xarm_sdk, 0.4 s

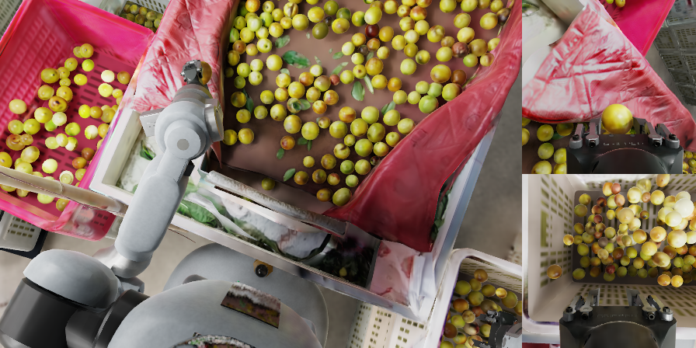R 179 -462 89, 0 0 -100, -100 -10 0, 41. L 462 277 153, 58 26 -77, 61 49 62, 49. Camera 140 9 1160, 16 7 -98, 37 -93 0
right.set_servo_cartesian([178.6, -461.9, 88.7, -179.8, 0.1, -84.4])
right.set_gripper_position(344)
left.set_servo_cartesian([462.3, 276.6, 153.1, 141.2, 6.9, 123.1])
left.set_gripper_position(411)

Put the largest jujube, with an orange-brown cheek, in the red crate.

right.set_servo_cartesian([178.7, -462.1, 88.7, -179.8, 0.1, -84.4])
right.set_gripper_position(341)
left.set_servo_cartesian([472.6, 406.9, 156.7, 143.7, 14.0, 144.7])
left.set_gripper_position(318)
